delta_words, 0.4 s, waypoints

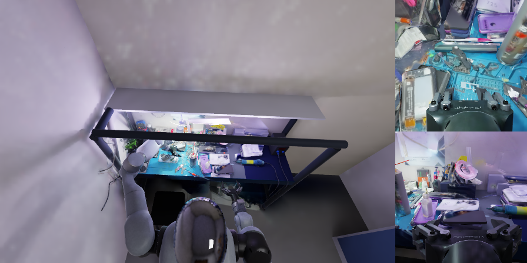R 254 1130 469, -10 29 95, 99 0 10, 102. L -123 1213 741, 52 84 14, 18 5 -98, 47. Camera 1239, 2 77 64, 100 -2 0

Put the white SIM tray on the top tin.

L right 11 up 2 near 11 tipaway 4 ccw 15 tipright 5 open 1
